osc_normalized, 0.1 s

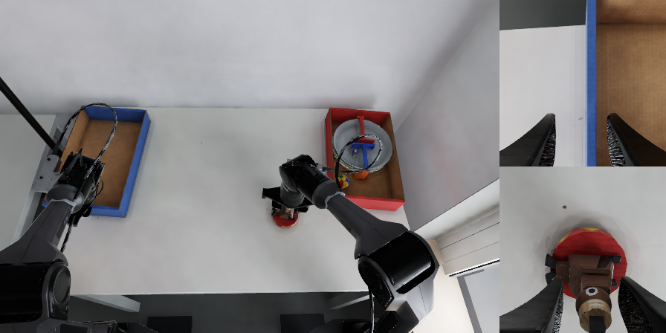R 308 -125 62, -1 -1 -100, -15 -99 1, 43. L 295 394 99, 3 40 -92, 100 -4 1, 40. Camera -3 1 850, 48 -3 -87, 1 -100 3

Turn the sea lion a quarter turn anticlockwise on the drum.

[-0.002, 0.002, -0.004, 0.000, 0.000, 0.000, 0.19, 0.000, 0.000, 0.000, 0.000, 0.000, 0.000, 0.15]
